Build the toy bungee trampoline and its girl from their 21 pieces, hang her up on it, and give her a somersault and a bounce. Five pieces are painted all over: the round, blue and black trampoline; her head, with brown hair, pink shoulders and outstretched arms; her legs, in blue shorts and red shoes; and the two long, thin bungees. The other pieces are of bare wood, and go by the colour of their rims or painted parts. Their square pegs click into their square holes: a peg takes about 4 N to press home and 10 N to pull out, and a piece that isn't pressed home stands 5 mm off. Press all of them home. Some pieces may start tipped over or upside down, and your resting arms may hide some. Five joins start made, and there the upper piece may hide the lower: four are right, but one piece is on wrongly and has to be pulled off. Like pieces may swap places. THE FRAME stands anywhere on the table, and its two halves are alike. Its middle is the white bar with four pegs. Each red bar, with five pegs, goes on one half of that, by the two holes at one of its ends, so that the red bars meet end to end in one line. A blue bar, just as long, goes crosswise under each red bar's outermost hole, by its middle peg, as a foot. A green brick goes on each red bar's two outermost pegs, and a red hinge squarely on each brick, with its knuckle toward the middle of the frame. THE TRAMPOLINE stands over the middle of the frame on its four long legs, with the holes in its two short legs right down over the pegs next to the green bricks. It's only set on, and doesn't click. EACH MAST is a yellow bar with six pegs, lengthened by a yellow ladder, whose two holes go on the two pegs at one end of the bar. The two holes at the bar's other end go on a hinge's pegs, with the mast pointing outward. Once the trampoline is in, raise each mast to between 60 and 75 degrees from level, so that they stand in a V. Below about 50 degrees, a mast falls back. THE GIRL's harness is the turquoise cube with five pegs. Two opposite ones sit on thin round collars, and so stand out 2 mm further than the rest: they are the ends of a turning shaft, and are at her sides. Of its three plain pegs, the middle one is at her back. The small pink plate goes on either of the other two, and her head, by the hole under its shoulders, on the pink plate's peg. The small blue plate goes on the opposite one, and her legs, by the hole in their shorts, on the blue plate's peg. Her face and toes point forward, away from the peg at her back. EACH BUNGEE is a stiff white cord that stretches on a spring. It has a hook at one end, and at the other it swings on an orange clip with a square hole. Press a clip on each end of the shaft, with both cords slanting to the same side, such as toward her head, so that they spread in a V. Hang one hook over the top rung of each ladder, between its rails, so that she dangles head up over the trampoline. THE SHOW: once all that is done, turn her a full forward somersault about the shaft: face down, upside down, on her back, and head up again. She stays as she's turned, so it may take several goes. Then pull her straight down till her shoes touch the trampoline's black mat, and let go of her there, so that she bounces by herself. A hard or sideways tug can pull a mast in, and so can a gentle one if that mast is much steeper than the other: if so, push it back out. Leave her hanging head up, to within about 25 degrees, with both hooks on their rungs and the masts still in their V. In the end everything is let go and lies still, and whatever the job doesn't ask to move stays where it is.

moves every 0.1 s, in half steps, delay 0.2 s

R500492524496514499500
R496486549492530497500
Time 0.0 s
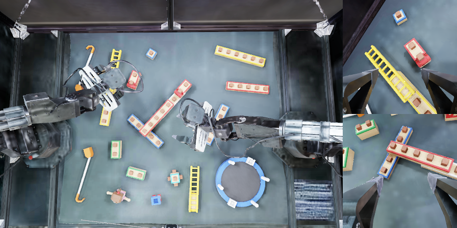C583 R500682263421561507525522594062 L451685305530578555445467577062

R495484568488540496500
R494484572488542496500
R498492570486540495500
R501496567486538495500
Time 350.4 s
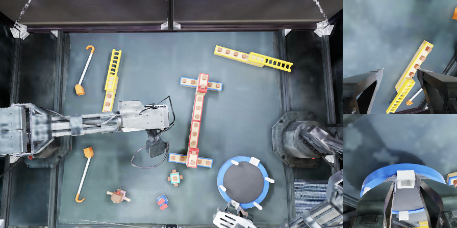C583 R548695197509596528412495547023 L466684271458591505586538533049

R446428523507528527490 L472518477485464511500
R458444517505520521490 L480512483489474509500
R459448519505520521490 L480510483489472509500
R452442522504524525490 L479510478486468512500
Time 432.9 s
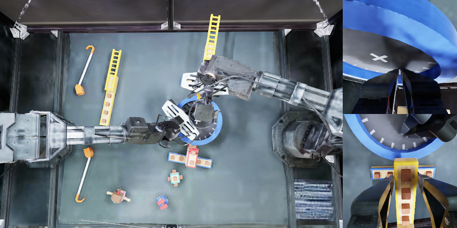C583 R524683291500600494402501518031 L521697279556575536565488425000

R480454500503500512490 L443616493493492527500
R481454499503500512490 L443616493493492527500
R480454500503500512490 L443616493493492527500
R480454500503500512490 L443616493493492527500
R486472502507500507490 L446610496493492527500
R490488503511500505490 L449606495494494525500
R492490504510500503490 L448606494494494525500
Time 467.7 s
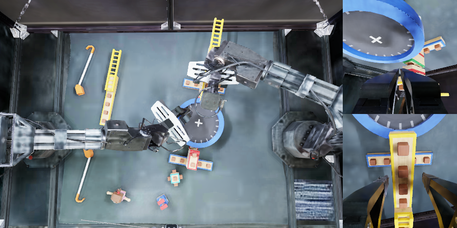C583 R527681297495600493402497519046 L513682275555575537561495421000

R508516503
R508516503
R508516503
R508512503
R504508501
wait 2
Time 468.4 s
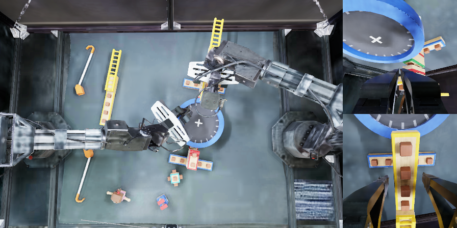C583 R528682298497600492402498520046 L513682275555575537561495421000

R502502501500500500460
R502502501500500500460
R502502501500500500467
R502502501498500499470
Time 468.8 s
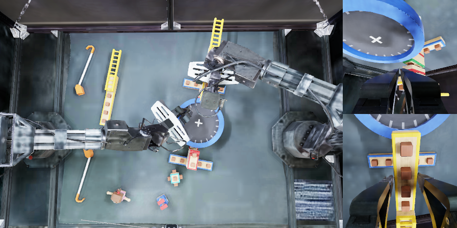C583 R528683298497600492402498520031 L513682275555575537561495421000

R502502501498500499470
R500500500500500500470
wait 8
R500498500503500500490
R500496500504500501490
R500496497507500500490
R500494497510500500490
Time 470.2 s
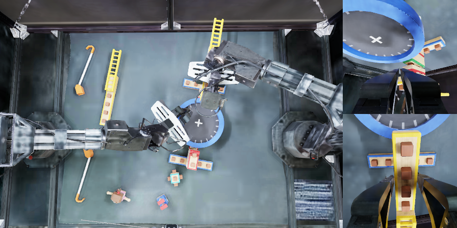C583 R528683298497600492402498519030 L513682275555575537561495421000

R498490499513500499490
R498488499513500499490
R498486499509500501490
R500484500
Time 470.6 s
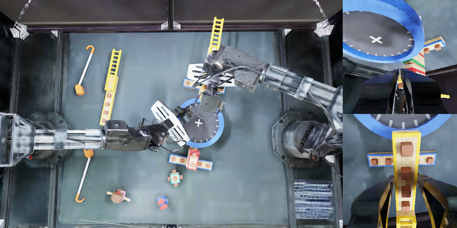C583 R528683297498600497402499519030 L513682275555575537561495421000

R499480502
R500478500
R500472500
R500468500
R497464500
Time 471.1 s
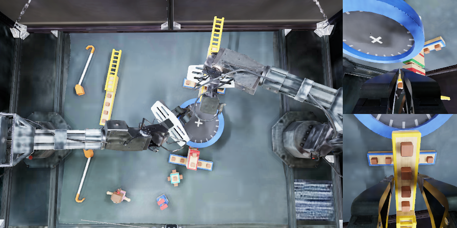C583 R528683297499600498402499519030 L513682275555575537561495421000

R494462501503500502490
R493460503
R494468501
R493468500
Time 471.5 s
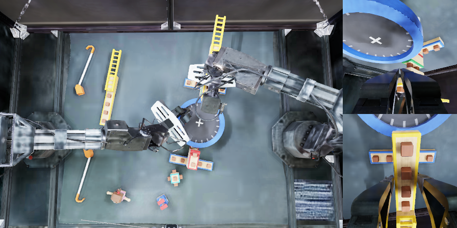C583 R529681297500600499402500519030 L513682275555575537561495421000

R493464500503500507490
R492460501503502507490
R494460501504500505490
R493468500
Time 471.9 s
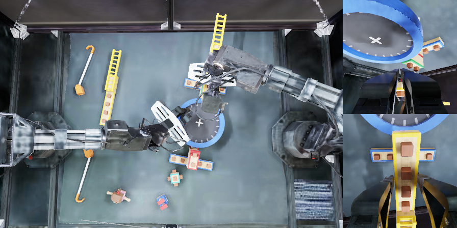C583 R529678297500600499402501519030 L513682275555575537561495421000

R493474500504500505490
R493476500503500507490
R493476500503500507490
R493476500503500507490
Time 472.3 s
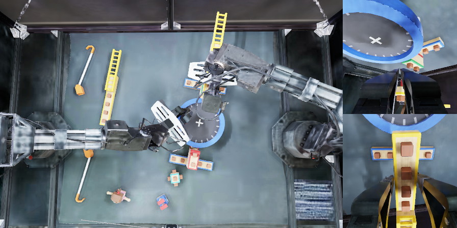C583 R529676297500600499402501519030 L513683275555575537561495421000

R493478500
R493478500
R493478500
R493478500
R493478500
R494484501
R497490500
R497494500
hold
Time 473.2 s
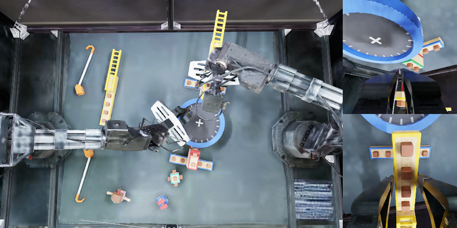C583 R528674297498600500402498519030 L513683275555575537561495421000

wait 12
R524468495500504503490 L469478522
R547434490503508507490 L438454541
R543436482504514515490 L422452552
R528462478504516518490 L418470554
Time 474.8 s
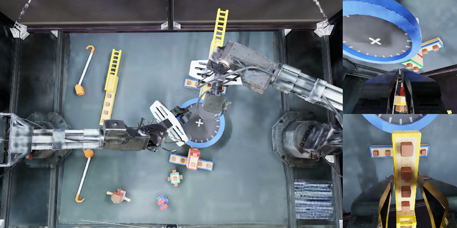C583 R529670297496600501402496519030 L510681276555575536560495420000

R513480475505516521490 L420486546
R502490474502516521490 L423474521494498498500
R491494471502516521490 L427460501490496493500
R488498469502516521490 L432452488487494491500
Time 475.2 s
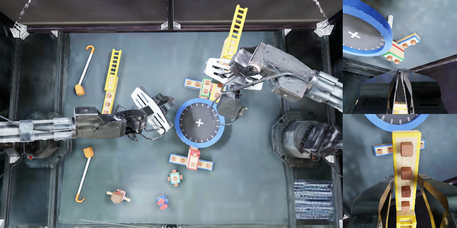C583 R534661293484599505406483529030 L497675284555575536560494420000

R480498466500516524490 L436456476481490486500
R474496464497518528490 L437460467476488482500
R480502473498514520490 L454478471479490488500
R477502471496514522490 L462482467476490485500
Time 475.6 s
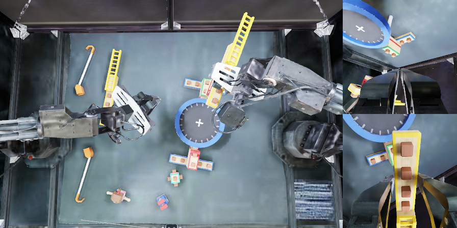C583 R531658289469595509413468538030 L486665282560573532562482424000

R473502466493518527490 L463484459470490483500
R465496460491520533490 L464478451466488478500
R465494457490518535490 L466480451464488479500
R466496458486518532490 L469486450462490480514
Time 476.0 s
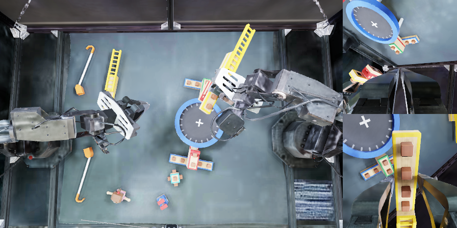C583 R528656284457589511423457546030 L480660277566571527564467430000

R465494460485518534490 L472486453462488480506
R467494461483518534490 L474488454461488482500
R468492459481516533490 L476490455461490482500
R469490460479516532490 L479492458461490482508
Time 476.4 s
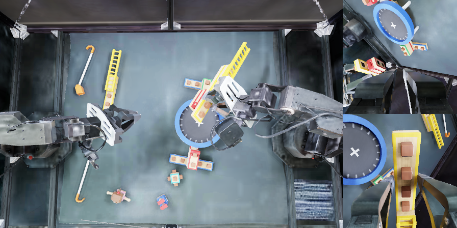C583 R522653278439578512440445558030 L475654269574565517562444444007

R469490460478516531490 L481492459460490483508
R471488462476514532490 L482494460459490485509
R472490460475512531490 L483494463459490485505
R474486461473512530490 L481496464458490487507
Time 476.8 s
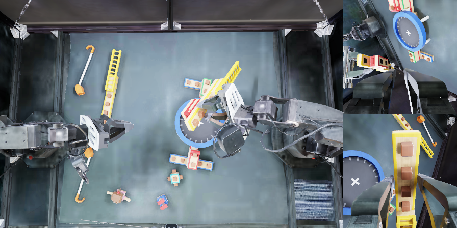C583 R516648270423563510462442572030 L470649261582556507555424465010

R475486462473512530490 L483496465458490487505
R477486464473510530490 L486494468458490487506
R477486464472508529490 L486496468458492487500
R479484465470508528490 L487496471458492489507
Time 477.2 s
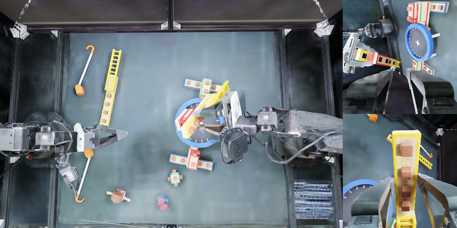C583 R512643263412548508479448583030 L467645255588547499547412488019

R480486466469508529490 L487496473457492491505
R480484466469506529490 L489498475457492491507
R479484468468504526490 L489498477455492490505
R477486466467502525490 L491498479457492491507
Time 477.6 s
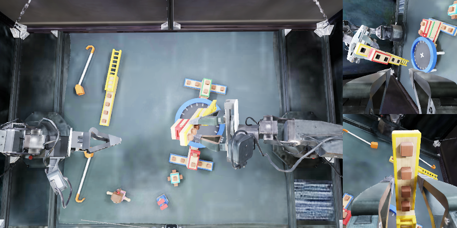C583 R509638258406533506491459591030 L465642251592539494539409509026

R475490467468502526490 L491496481456492493505
R467494466471500526490 L493498483456494493506
R461496465470498525490 L492500484456494493500
R444510469474498518490 L494502488458494497507
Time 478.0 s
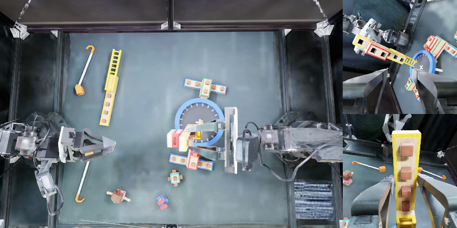C583 R506632252401514503500481598030 L462638247595528489530412537035

R427522471481498513490 L495502489460494498505
R429520478486498509490 L499506492468494499500
R456512485493500507490 L499506492467494498505
R479506492 L499504492462494497505
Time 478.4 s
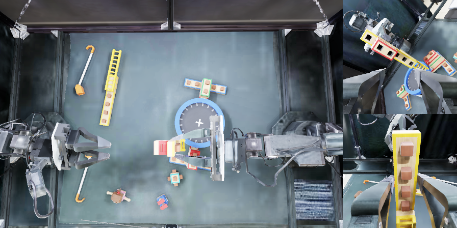C583 R497632248400503501501497600030 L460635245597520486524422558042

R487506493 L500504493458494497507
R492504494 L502504494458492497505
R492506494 L502504497457492498505
R492508494 L504504498457492498500
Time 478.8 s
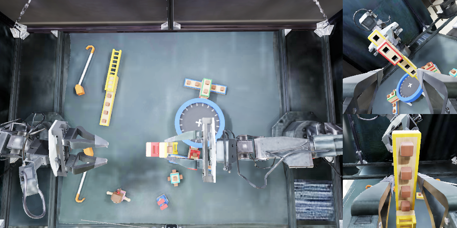C583 R493632247400501502502500600030 L459633244598512486519437575050

R493508493 L507506500456492500500
R493506493 L510508500456492500500
R493508493 L516510502456492500500
R492508494 L519514504457490501500
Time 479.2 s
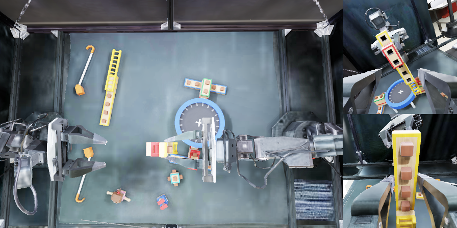C583 R493632247400501502502501600030 L459631244599505487514455588053

R492508494 L530518507456490503500
R492506494 L537522507458490504500
R492506494 L544526505470490503500
R492506494 L544522500485494504500
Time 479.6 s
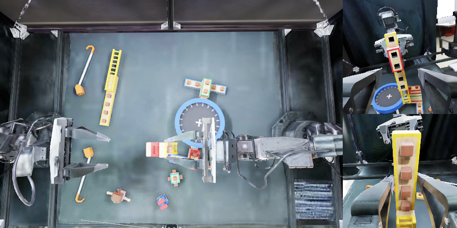C583 R493632247400501502502501600030 L462629245600499493507485599053

R492506494 L541518498490496503500
R492506494 L536514499495496504500
R492506494 L530514500
R495506496 L526512499496498502500
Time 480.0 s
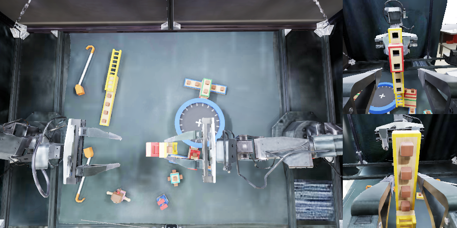C583 R493632247400501502502501600030 L468631245600499496504496600053

R498502496 L523510499496498502500
L524510500496496502500
L524510500
L518510499
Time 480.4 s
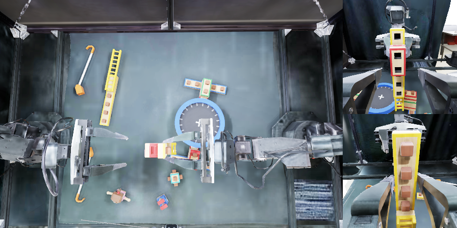C583 R493633246400501501501500600030 L472632245600499498502499600053

L511508498
L507506497
L507508497
L507508497
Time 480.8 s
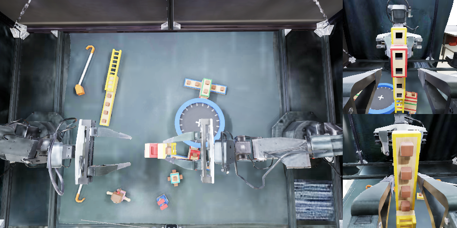C583 R493633246400500501501500600030 L473633246600499499501500600053

L508508499
L507508497
L507508497
L507506497
L506508499
L507506497
L507508497
L506508499
L506508499
L507508497
L507508497
L506508499
L506508499
L506508499
L506508499
L506508499
L506506499
L503502500
hold
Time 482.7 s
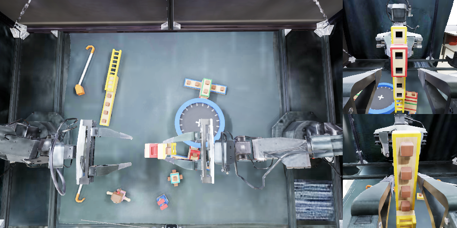C583 R493633246400500501501500600030 L474633246600500499501500600053

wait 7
L520502500
L539500501
L532502504
L530500507
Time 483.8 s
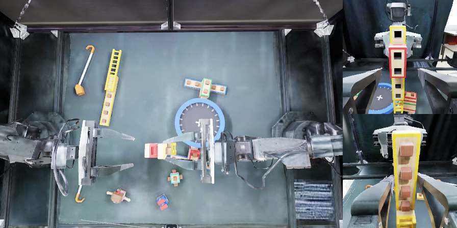C583 R493633246400500501501500600030 L476634245600500498502501600053

L531496505
L532496504
L521496505
L515496506
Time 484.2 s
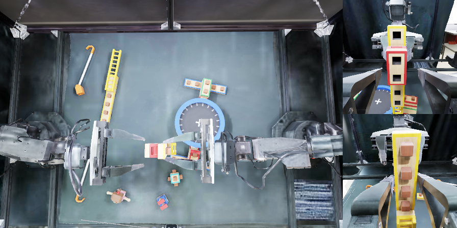C583 R493633246400500501501500600030 L482634245600501498502500600053

L515496506
L517496507
L516496505
L515496506
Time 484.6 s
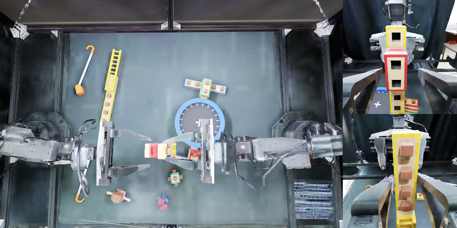C583 R493633246400500501501500600030 L485634244600501498502500600053

L515494506
L510494507
L504496508
L501494506
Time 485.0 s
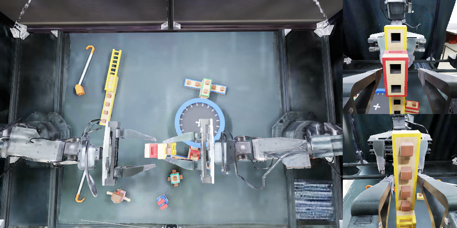C583 R493633246400500501501500600030 L488635244600501498502500600053

L500494507
L500494507
L499496504
L499496504
L498494506
L499494504
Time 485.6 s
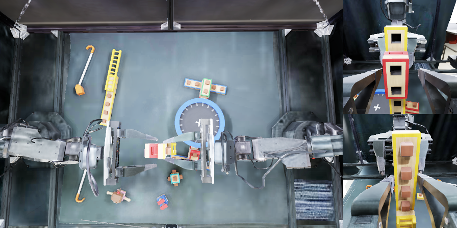C583 R493633246400500501501500600030 L489634245600501498502500600053

L499494504
L499494504
L498496506
L499496504
L498496506
L498496506
L498496506
L498496506
L498496506
L498496506
L498496503
L498498503
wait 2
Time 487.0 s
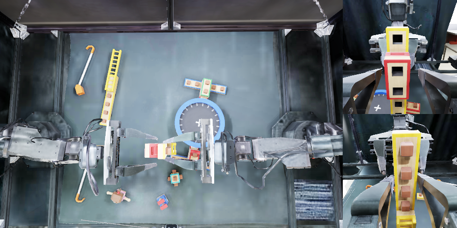C583 R493633246400500501501500600030 L489634245600501499501500600053

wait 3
L498500499498500499460
L500502500499500502460
L500504500499500502460
L500504497499500502470
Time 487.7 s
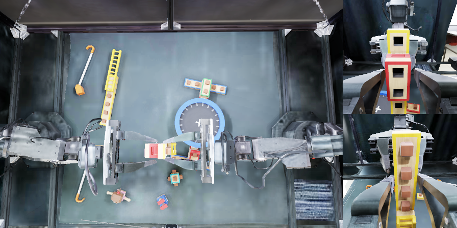C583 R493633246400500501501500600030 L489633245600500499501500600035

L500502497500500500470
L500504497500502500470
hold
L500504497
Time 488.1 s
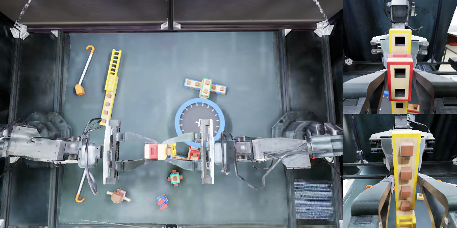C583 R493633246400500501501500600030 L489633245600500499501501600030

hold
L500504497
L500504497
L500504497
L500504497
L500504497
L500504497
L500504497
L500504497
L500504497
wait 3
R501500498 L497502498
R502500497 L495502496
R505500496 L494504495
R506500495500498500490 L492504494
R507502493 L491504491
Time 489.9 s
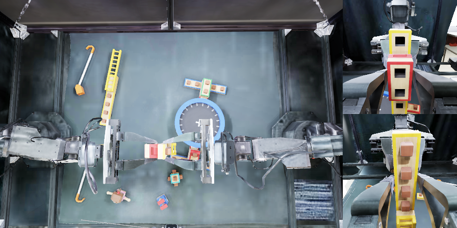C583 R493633246400500501501500600030 L489633246600499499501501600030

R510502493 L490502490
R511502491 L489502492
R514502491 L487502491499504502490
R514502491 L487502491
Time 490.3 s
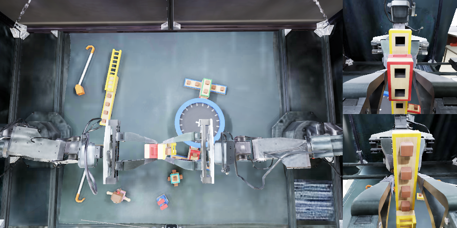C583 R493633246400500501501499600030 L489633246600499500500501600030

R514500491500496500490 L485502489
R513498492 L489498492
R511500495 L492502494
R510502497 L494502495
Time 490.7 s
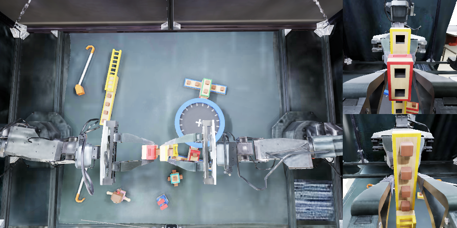C583 R494633245400500500500499600031 L487634245600500499501501600030

R510504497 L495502496
R510502497 L494502498
R510502497 L494502498
R508504496 L495502496
